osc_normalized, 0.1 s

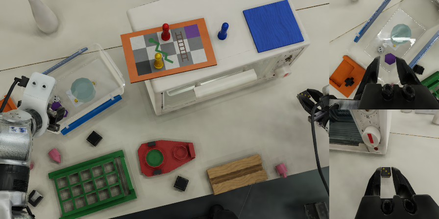R 308 -336 48, 81 25 -54, 27 -96 -4, 20. L 395 202 56, 42 -24 -87, -50 -86 -1, 31. Camera 142 16 819, 25 -5 -97, -21 -98 0

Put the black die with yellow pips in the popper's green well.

[-0.039, 0.074, 0.007, 0.002, 0.001, 0.071, 1.00, -0.007, 0.003, 0.049, 0.000, 0.000, 0.000, 0.21]
